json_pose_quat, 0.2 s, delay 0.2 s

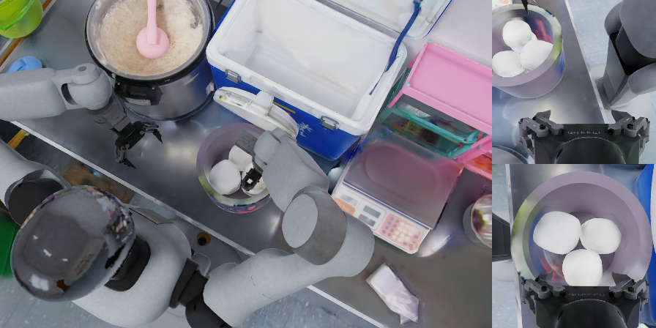R 350 -125 194, 1 15 -99, 100 -10 0, 98. L 235 158 237, -11 -41 -90, -97 24 0, 101. Camera 76 -245 1397, 23 12 -97, 48 -88 0
{"right": {"position": [0.350, -0.125, 0.194], "rotation": [0.052, -0.738, -0.670, -0.057], "gripper": 0.098}, "left": {"position": [0.235, 0.158, 0.237], "rotation": [0.173, 0.600, -0.769, 0.134], "gripper": 0.101}}

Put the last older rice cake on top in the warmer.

{"right": {"position": [0.351, -0.127, 0.205], "rotation": [0.051, -0.735, -0.674, -0.058], "gripper": 0.102}, "left": {"gripper": 0.102}}
